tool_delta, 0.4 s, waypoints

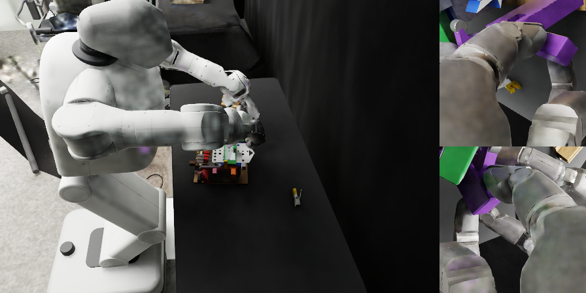R 110 927 942, -23 84 49, -95 -29 5, 15, tips -42 -83 194, -41 -106 195, -24 -78 97, -5 -82 91, 16 -87 80. L 108 969 985, -27 75 -60, 89 43 14, 9, tips -40 86 192, -41 103 193, -25 77 99, -5 79 94, 14 83 85. Camera 1058, 0 73 69, 100 0 0

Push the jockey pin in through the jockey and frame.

R500500500500500500485t500500500i500500500l500500500 L497500502500500500491t500500500i500500500
